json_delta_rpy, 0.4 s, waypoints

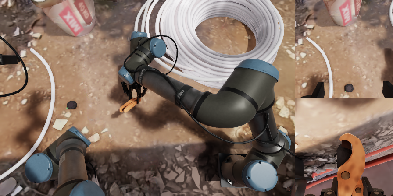R 319 81 270, -83 6 -56, -23 -95 23, 37. L 374 507 582, 49 2 -87, 1 -100 -1, 87. Camera 83 -1 1155, 27 2 -96, 3 -100 -1

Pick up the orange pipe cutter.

{"right": {"position": {"x": -2.3, "y": 40.3, "z": -3.3}, "rotation": {"roll": -0.6, "pitch": 2.2, "yaw": -1.5}, "grip": 0.00}}
